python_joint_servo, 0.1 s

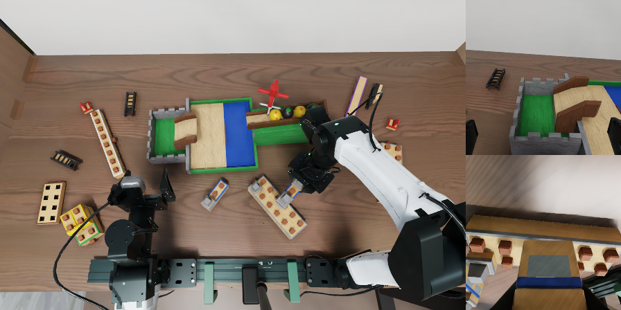R joints 18 94 66 -70 -16 61, 225 -128 111, -22 22 -95, -70 -71 -1, 31. L joints 3 0 1 -8 1 -3, 240 263 183, 99 5 -14, 6 -100 6, 91. Camera 60 37 806, 34 2 -94, 0 -100 -2
right.servo_j([0.322, 1.648, 1.150, -1.218, -0.283, 1.059])
right.gripper.move(0.031)
left.servo_j([0.055, 0.007, 0.011, -0.144, 0.024, -0.045])
left.gripper.move(0.091)

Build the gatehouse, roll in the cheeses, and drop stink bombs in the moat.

right.servo_j([0.225, 1.648, 1.206, -1.246, -0.249, 0.868])
right.gripper.move(0.017)
